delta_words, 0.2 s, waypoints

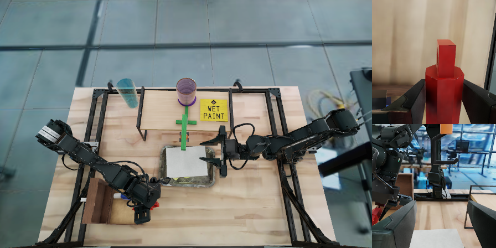R 53 792 257, -100 0 3, 3 -4 100, 49. L -163 946 83, 22 93 -29, 14 -33 -93, 32. Camera 1038, -1 91 42, 100 1 0

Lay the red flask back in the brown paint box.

R right 0 tipaway 0 open 1 L left 48 down 17 near 18 tipaway 10 cw 5 tipleft 7 close 32
